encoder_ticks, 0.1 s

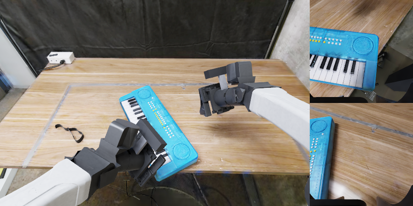R joints 6 108 85 -25 -13 -11, 477 -170 115, 63 30 -71, 39 -92 -4, 61. L joints -30 76 45 -17 16 18, 268 56 85, 42 -57 -71, -81 -59 -2, 59. Camera 29 25 621, 69 2 -72, 1 -100 -1
2115,3277,3019,1765,1895,1918,61,1703,2912,2562,1859,2232,2255,59

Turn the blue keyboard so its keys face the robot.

2082,3189,2968,1717,1922,1942,61,1684,2986,2679,1720,2223,2294,59
